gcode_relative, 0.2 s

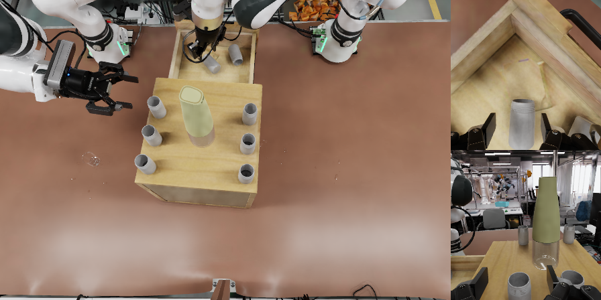R 477 -214 440, 9 98 -17, 100 -9 0, 76. L 221 -44 279, -13 -11 -99, -64 77 0, 60. Camera 854 37 1046, -34 -2 -94, 0 100 -2

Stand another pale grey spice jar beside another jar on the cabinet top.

T1 G91 G1 X0.0 Y0.0 Z0.0 A0.0 B0.0 C0.0 S76.1
T2 G91 G1 X0.0 Y0.0 Z0.0 A0.0 B0.0 C0.0 S60.7
